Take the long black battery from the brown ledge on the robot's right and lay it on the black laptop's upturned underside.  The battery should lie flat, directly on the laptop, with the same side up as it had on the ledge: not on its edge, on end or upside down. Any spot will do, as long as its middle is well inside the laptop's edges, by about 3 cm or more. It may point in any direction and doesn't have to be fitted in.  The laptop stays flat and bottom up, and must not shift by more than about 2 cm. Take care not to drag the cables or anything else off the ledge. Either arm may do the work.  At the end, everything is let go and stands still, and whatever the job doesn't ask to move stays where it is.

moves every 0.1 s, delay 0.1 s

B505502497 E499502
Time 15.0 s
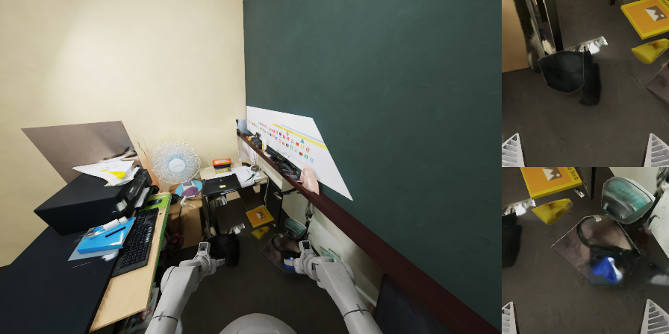C531 R562713350497586551600501505119e555610231 L445712351499584554600500503118e439610229 E500530

B510503497
B514505497
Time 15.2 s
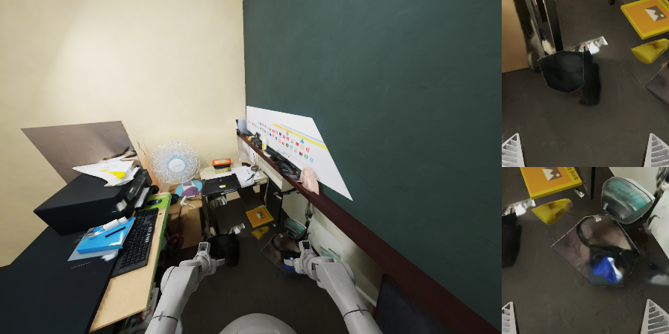C531 R562713350497586551600501505119e555610231 L445712351499584554600500503118e439610229 E500530

B518506497
B520507497
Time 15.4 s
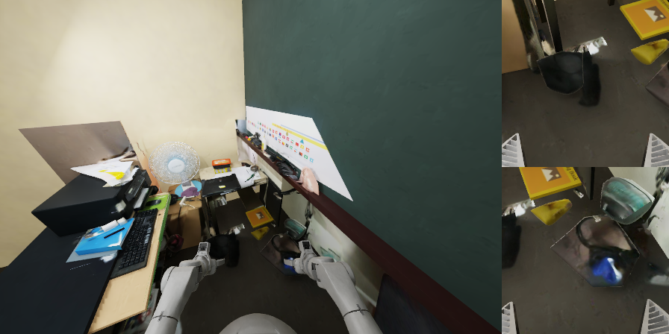C531 R562713350497586551600501505119e555610231 L445712351499584554600500503118e439610229 E500530

B521508497
B522508497
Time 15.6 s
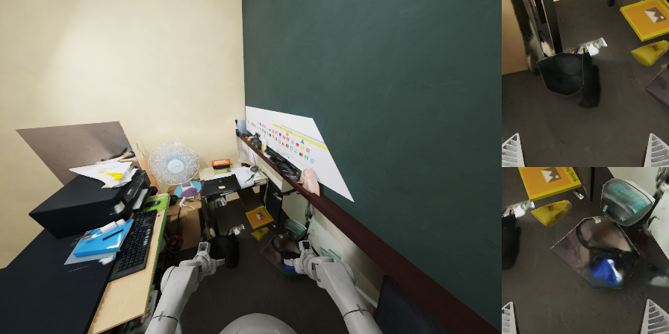C531 R562713350497586551600501505119e555610231 L445712351499584554600500503118e439610229 E500530

B522508497
B522508497
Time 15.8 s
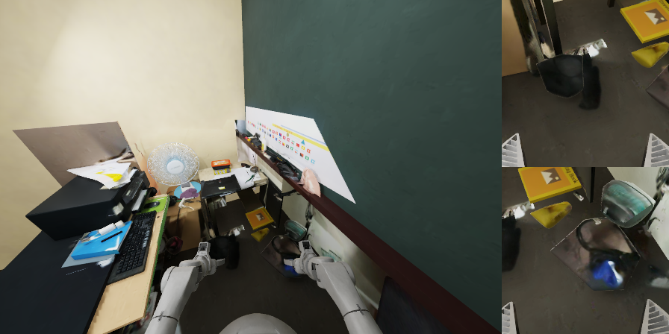C531 R562713350497586551600501505119e555610231 L445712351499584554600500503118e439610229 E500530

B522508497
B521508497
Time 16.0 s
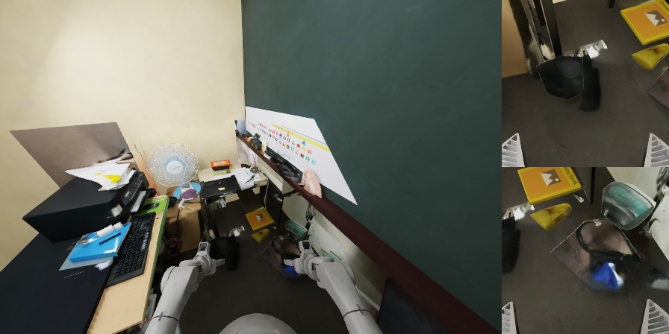C531 R562713350497586551600501505119e555610231 L445712351499584554600500503118e439610229 E500530

B521508497
B521508497
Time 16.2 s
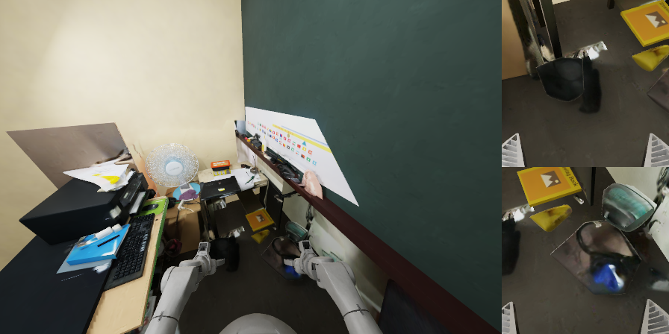C531 R562713350497586551600501505119e555610231 L445712351499584554600500503118e439610229 E500530

B521508497
B521507497
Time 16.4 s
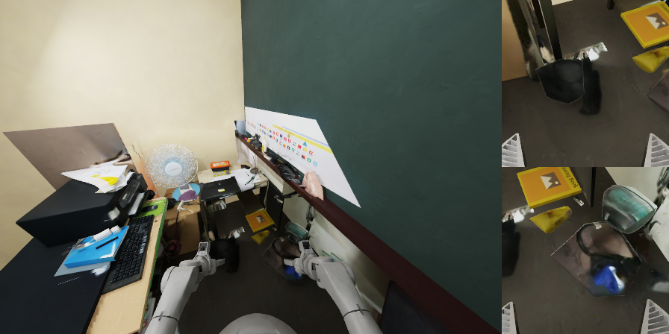C531 R562713350497586551600501505119e555610231 L445712351499584554600500503118e439610229 E500530

B522507497
B522507497
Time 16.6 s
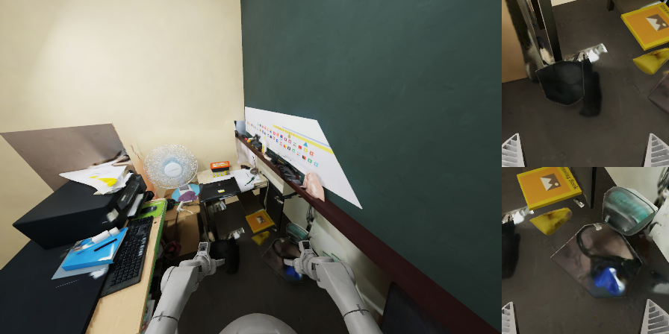C531 R562713350497586551600501505119e555610231 L445712351499584554600500503118e439610229 E500530

B522508497
B521508497
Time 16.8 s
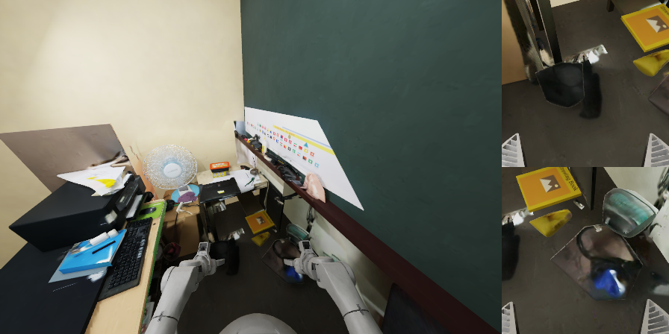C531 R562713350497586551600501505119e555610231 L445712351499584554600500503118e439610229 E500530

B521508497
B521508496
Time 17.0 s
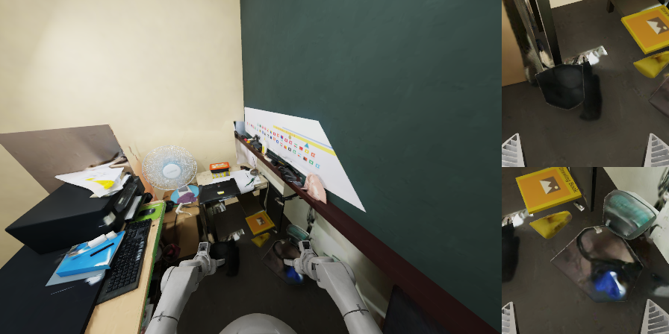C531 R562713350497586551600501505119e555610231 L445712351499584554600500503118e439610229 E500530

B521508496
B521508497
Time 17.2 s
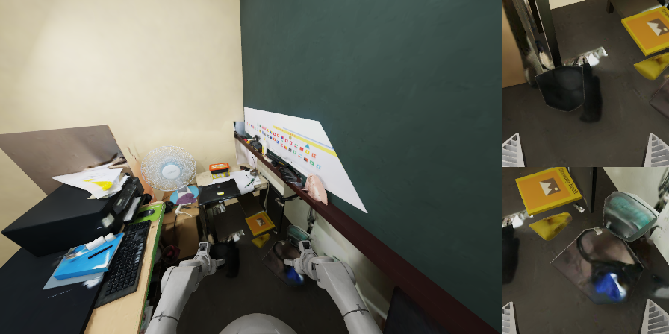C531 R562713350497586551600501505119e555610231 L445712351499584554600500503118e439610229 E500530

B522508497
B522508497
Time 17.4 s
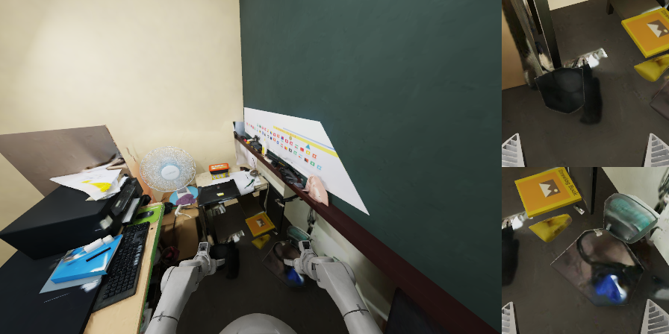C531 R562713350497586551600501505119e555610231 L445712351499584554600500503118e439610229 E500530

B522508497
B521508497
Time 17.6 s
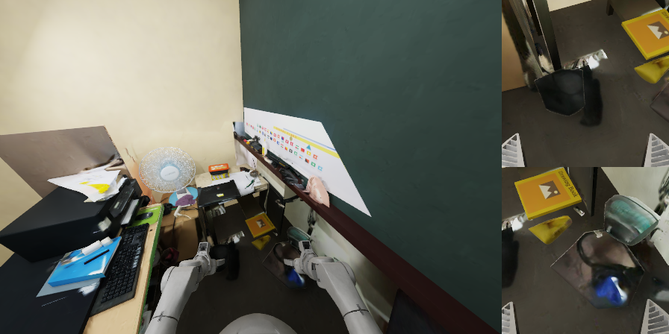C531 R562713350497586551600501505119e555610231 L445712351499584554600500503118e439610229 E500530

B521508497
B521508497
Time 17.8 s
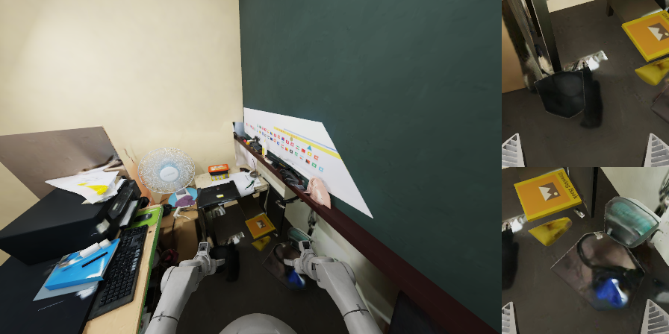C531 R562713350497586551600501505119e555610231 L445712351499584554600500503118e439610229 E500530

B521508497
B521508497
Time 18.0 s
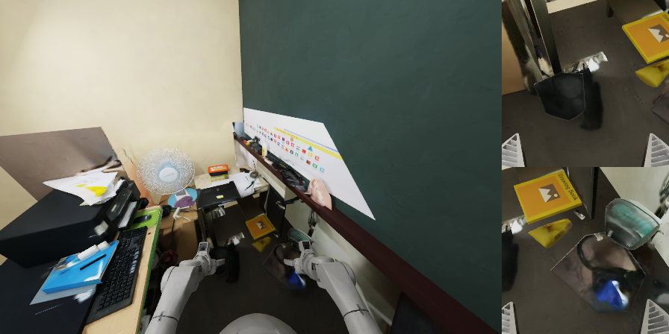C531 R562713350497586551600501505119e555610231 L445712351499584554600500503118e439610229 E500530

B521508497
B521508497
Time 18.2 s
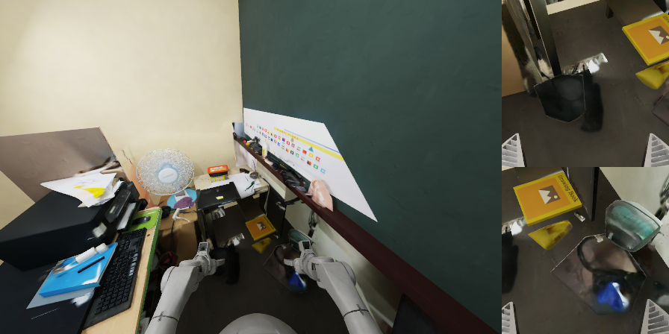C531 R562713350497586551600501505119e555610231 L445712351499584554600500503118e439610229 E500530

B522508497
B522508497
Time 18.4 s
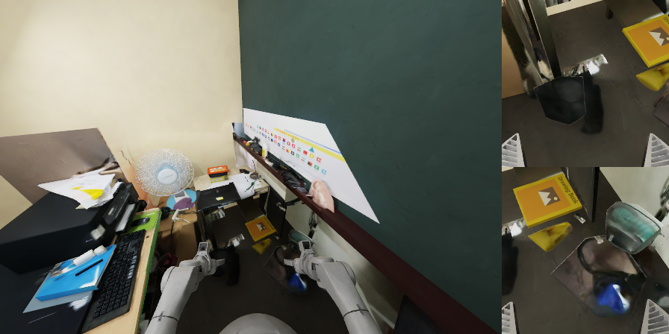C531 R562713350497586551600501505119e555610231 L445712351499584554600500503118e439610229 E500530

B522508497
B522508497
